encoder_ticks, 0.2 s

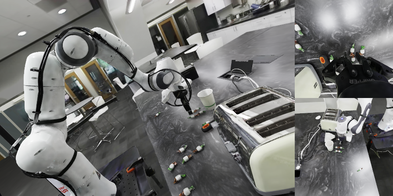R joints 8 34 9 -114 -9 150 47, 588 180 64, 2 2 -100, 43 90 3, 42. Camera 309 -533 512, 13 94 -31, 84 -27 -47
2139,2437,2149,748,1945,3757,2586,42

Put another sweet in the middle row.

2164,2464,2138,788,1941,3724,2619,42
